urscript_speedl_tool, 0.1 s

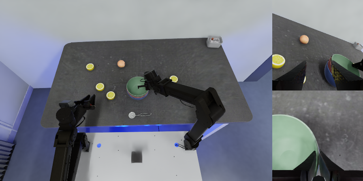R 65 808 522, -18 78 60, 98 9 18, 5. L -257 701 378, 37 17 91, 84 -49 -24, 37. Camera 920, -2 86 51, 100 2 0

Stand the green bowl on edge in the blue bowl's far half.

speedl(in_tool([0.079, -0.011, -0.102, 0.00, 0.00, 0.00]), a=5) # right
rq_move(255) # right
speedl(in_tool([0.000, 0.000, 0.000, 0.00, 0.00, 0.00]), a=5) # left
rq_move(150) # left
